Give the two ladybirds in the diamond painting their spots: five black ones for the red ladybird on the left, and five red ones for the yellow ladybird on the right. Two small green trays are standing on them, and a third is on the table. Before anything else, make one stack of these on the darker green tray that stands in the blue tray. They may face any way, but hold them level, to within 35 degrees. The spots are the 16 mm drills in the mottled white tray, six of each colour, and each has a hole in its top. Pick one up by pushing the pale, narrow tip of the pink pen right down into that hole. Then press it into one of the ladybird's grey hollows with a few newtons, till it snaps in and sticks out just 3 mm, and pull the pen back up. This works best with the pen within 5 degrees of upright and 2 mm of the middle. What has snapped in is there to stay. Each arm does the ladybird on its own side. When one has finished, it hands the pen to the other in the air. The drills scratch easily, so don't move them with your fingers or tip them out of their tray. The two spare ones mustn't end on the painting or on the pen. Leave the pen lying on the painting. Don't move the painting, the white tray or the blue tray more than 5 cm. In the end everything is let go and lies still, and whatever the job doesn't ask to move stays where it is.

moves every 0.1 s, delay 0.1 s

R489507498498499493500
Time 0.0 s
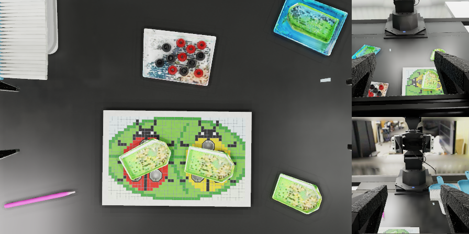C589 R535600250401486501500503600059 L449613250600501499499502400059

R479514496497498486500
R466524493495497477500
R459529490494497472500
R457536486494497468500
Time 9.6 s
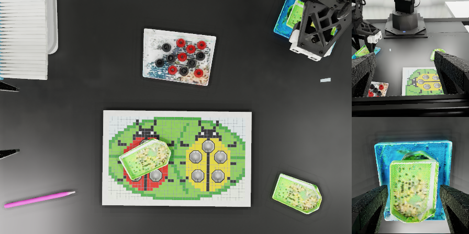C589 R548677291501600501543499590058 L449613250600501499499502400059

R499487499
R498475498
R481473485500493501500
R465477472500487502500
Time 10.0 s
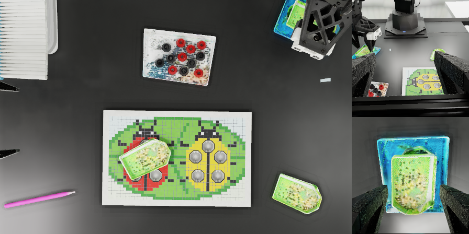C589 R547671290501600501542499591058 L449613250600501499499502400059

R451487458500481501500
R444493452500478501500
R441498450500477501500
R441499450500478501500
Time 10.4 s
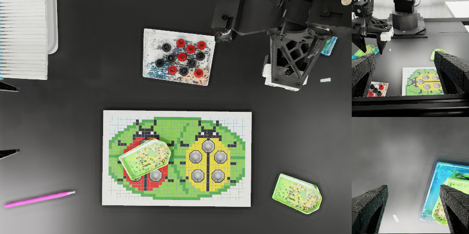C589 R529668275500600501518499598058 L449613250600501499499502400059

R441500451500478501500
R441499451500478501500
R441499450500477501500
R441498450500477501500
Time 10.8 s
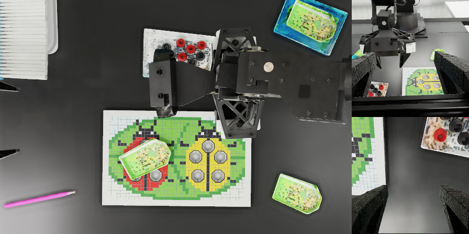C589 R508668258499600501491499600058 L449613250600501499499502400059

R442498450500477501500
R442497451500478501500
R448497456500480501500
R454497461500483502500
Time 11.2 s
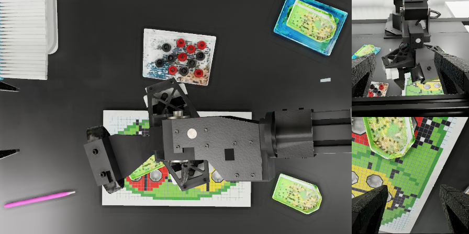C589 R489669241499600501465499594058 L449613250600501499499502400059

R468500473499488502500
R479504483499492501500
R489501493499496501500
R494497497
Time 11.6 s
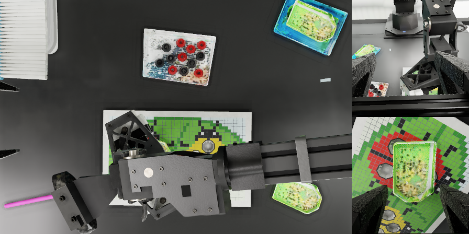C589 R481672234499600501455499589058 L449613250600501499499502400059

R496494497
R498493498
R498493499
R498493498
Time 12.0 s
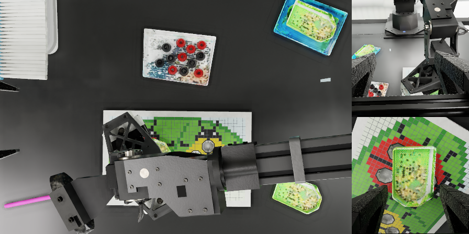C589 R480672234499600500455499589058 L449613250600501499499502400059

R498493498
R499494498
R498494499
R499494499
R499494500
R499496501
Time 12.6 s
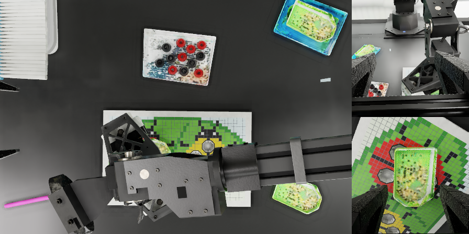C589 R480671234498600500454499589058 L449613250600501499499502400059

R500499501
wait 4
R501504500
R501508498501500499500
R501512499
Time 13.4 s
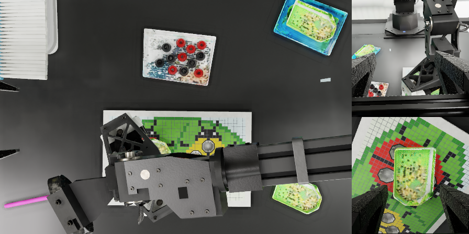C589 R479671234497600500454499589058 L449613250600501499499502400059

R502516499501500497500
R503520499500500497500
R504523499500500496500
R503522499500500496500
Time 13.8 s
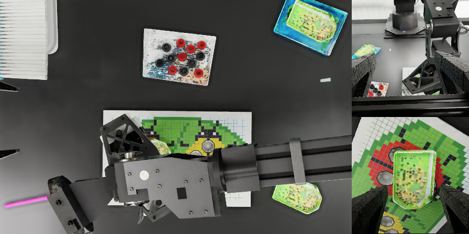C589 R479673234497600500454499589058 L449613250600501499499502400059

R504522500501500496500
R504518500501501497500
R503514500
R504513499
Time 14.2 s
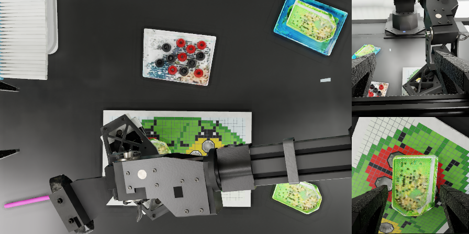C589 R479675234498600500454499589058 L449613250600501499499502400059

R504513499500500497500
R504513499500500497500
R504513499500500497500
R504509500
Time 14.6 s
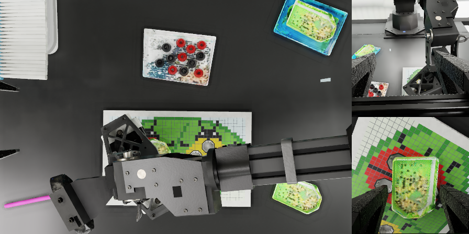C589 R479677234499600500454499589058 L449613250600501499499502400059

R503506499
R502504499
hold
hold
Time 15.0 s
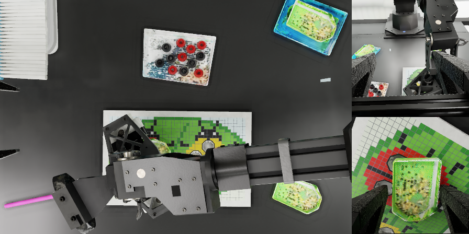C589 R480678234500600500454500589058 L449613250600501499499502400059

R501501500500500499480
R501501500500500499480
R501502499500500499487
R500501499500500500493
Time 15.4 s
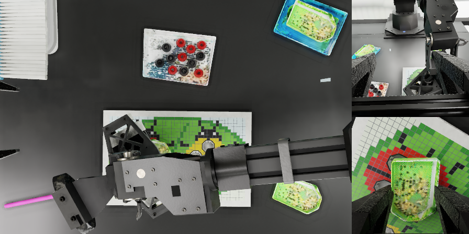C589 R480678234500600501454500589046 L449613250600501499499502400059

R500501499500500500493
R501501500500500500493
R501489500
R501478499
R512469510500505501490
R520460520500509503490
R534465536500515504490
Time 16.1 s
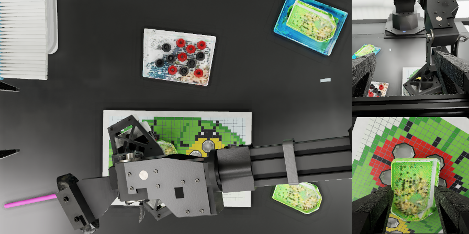C589 R485673234503600501457501590046 L449613250600501499499502400059

R544477547500520504490
R551487553500522503490
R553490552501522503490
R553492550501522503490
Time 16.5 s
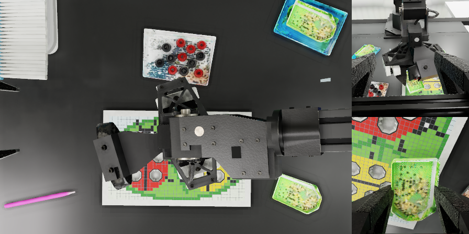C589 R502669250502600500480500598045 L449613250600501499499502400059

R554493550501522502490
R554494550501521502490
R555495550501521502490
R556496550501522502490
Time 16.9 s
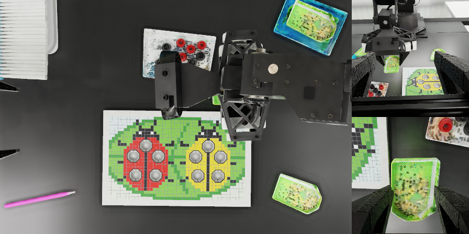C589 R521668265501600500506500600045 L449613250600501499499502400059

R556496550501522501490
R555498548501521501490
R554499547501521501490
R547504540501517500490
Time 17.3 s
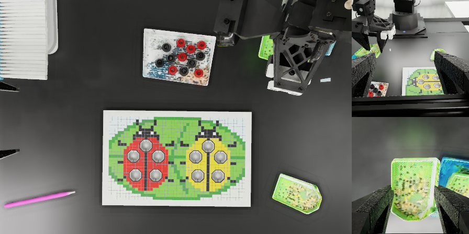C589 R539667281500600500531500595045 L449613250600501499499502400059

R539509533501514500490
R524514519501508500490
R512517510501503500490
R505512504
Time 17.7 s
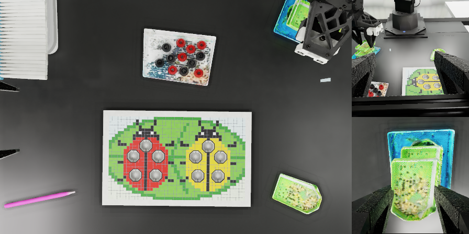C589 R549671289500600500543500590045 L449613250600501499499502400059

R503508503
R503504503
R504503503
R504502503
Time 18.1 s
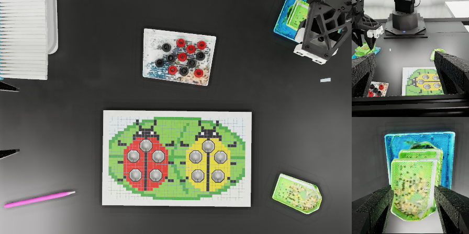C589 R549672289500600501543500590045 L449613250600501499499502400059

R503503503
R503502502
R502501501
hold
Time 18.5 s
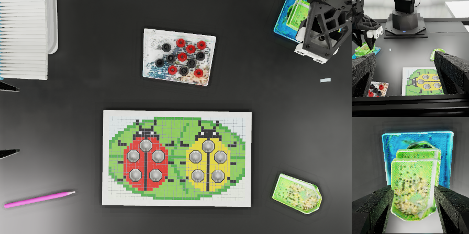C589 R549673289500600501543499590045 L449613250600501499499502400059

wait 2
R499502503
R499504506
R499504505
R498502504
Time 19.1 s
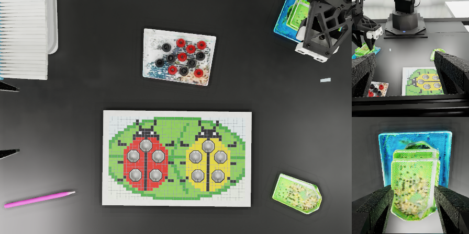C589 R550674290501600500543499590045 L449613250600501499499502400059

R498501502
R498501501
R498501501
R498501501
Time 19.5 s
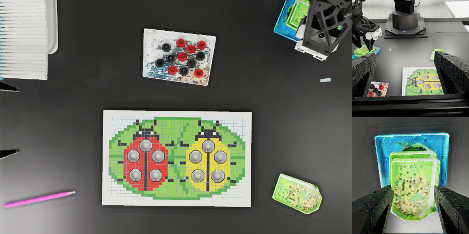C589 R550674291501600500543499590045 L449613250600501499499502400059

hold
hold
R498500501500500501514
R498500501500500501514
R499500501500501500511
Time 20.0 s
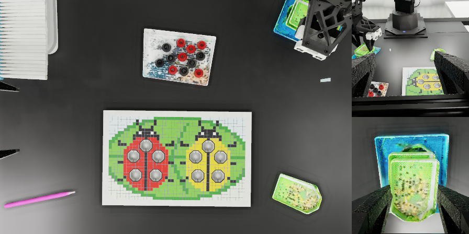C589 R549675291500600501542499591056 L449613250600501499499502400059

hold
hold
hold
hold
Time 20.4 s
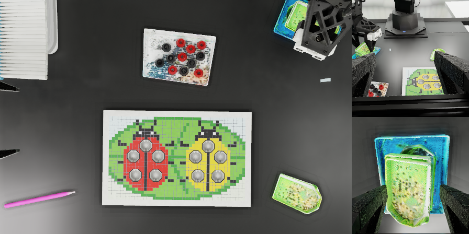C589 R549675291501600500543499590058 L449613250600501499499502400059

R499487499
R499474497
R497472476500499501500
R494477455
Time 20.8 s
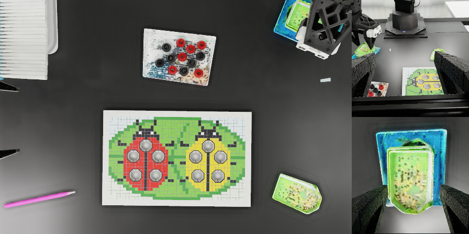C589 R550669289501600500545499589058 L449613250600501499499502400059

R491487433500496502500
R494495422499495501500
R495499420499495501500
R496501420499495501500
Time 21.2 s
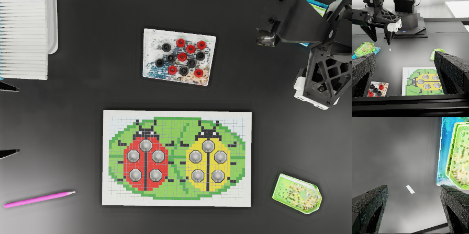C589 R546665265499600500542500591058 L449613250600501499499502400059

R496502420499495501500
R497502421499496501500
R497502422500496501500
R495501422500496501500
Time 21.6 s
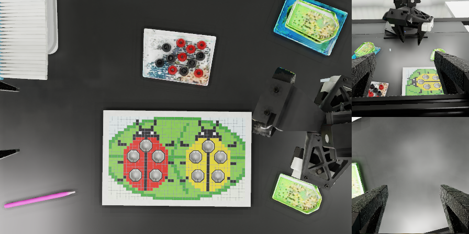C589 R544666238498600500540501592058 L449613250600501499499502400059

R494507433499495502500
R494514444499496501500
R496520468
R497522485
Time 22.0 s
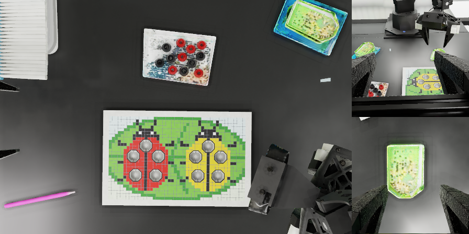C589 R543670218497600499537502593058 L449613250600501499499502400059

R499515495
R501507499
R503503500
R504503500
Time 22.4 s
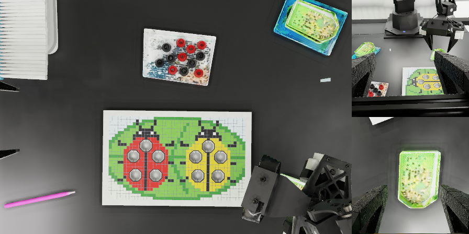C589 R541673217496600499537503593058 L449613250600501499499502400059

R504503500
R504502500
R503502500
R503501500
hold
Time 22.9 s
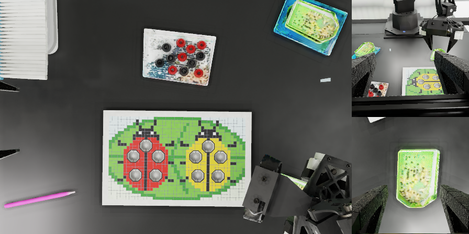C589 R542674217496600499536502593058 L449613250600501499499502400059

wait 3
R499503500501499500500
R500506500
R500510501501499499500
R500512501501499498500
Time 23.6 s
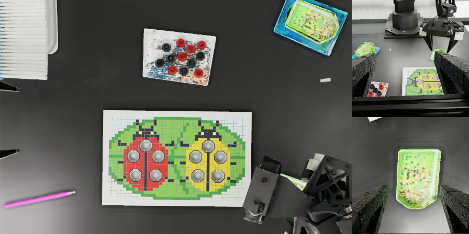C589 R542675217497600500536502593058 L449613250600501499499502400059

R501513501502499497500
R500513501
R500512501
R499509500501500499500
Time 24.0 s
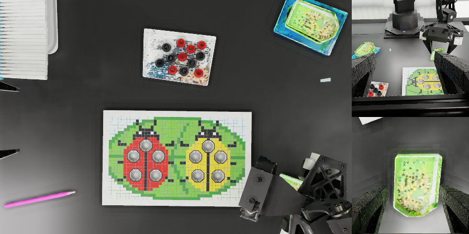C589 R543679217499600501536500593058 L449613250600501499499502400059

R501506501
R500503501
R500503501
R500503501
R500502501
R500503501
R500503501
R500503501
R500502500
R500503501
R500503501
R500503501
R500502501
R500502500500499499480
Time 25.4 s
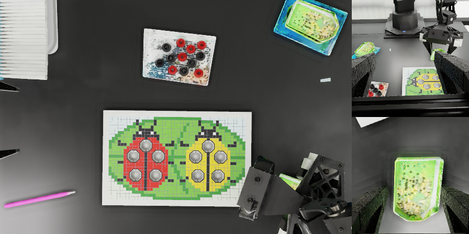C589 R543680217499600501536499593058 L449613250600501499499502400059

R500503501500499499480
R500503502501500499487
R500502502501500499493
R500502502501500499493
